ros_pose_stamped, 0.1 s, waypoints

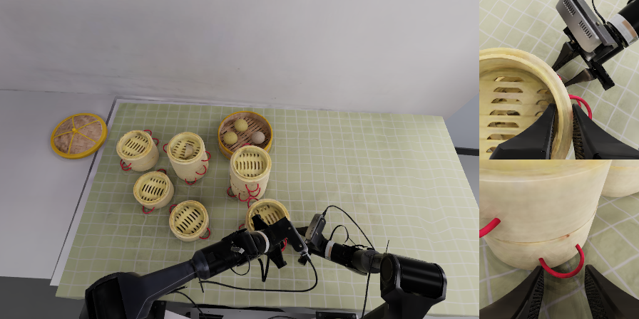R 268 -154 21, 37 78 -51, 90 -43 0, 37. L 228 -90 169, 28 -47 -84, -86 -50 0, 15. Camera 76 19 926, 46 2 -89, 7 -100 1
right_pose: {position: {x: 0.2677, y: -0.1541, z: 0.0207}, orientation: {x: -0.735, y: -0.463, z: -0.418, w: 0.266}}
right_gripper: {position: 0.0365}
left_pose: {position: {x: 0.2282, y: -0.0903, z: 0.1688}, orientation: {x: 0.831, y: -0.478, z: 0.249, w: 0.141}}
left_gripper: {position: 0.0147}

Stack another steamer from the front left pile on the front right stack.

right_pose: {position: {x: 0.2672, y: -0.1538, z: 0.0211}, orientation: {x: -0.733, y: -0.463, z: -0.420, w: 0.269}}
right_gripper: {position: 0.0000}
left_pose: {position: {x: 0.2305, y: -0.0961, z: 0.1644}, orientation: {x: 0.829, y: -0.476, z: 0.256, w: 0.146}}
left_gripper: {position: 0.0000}
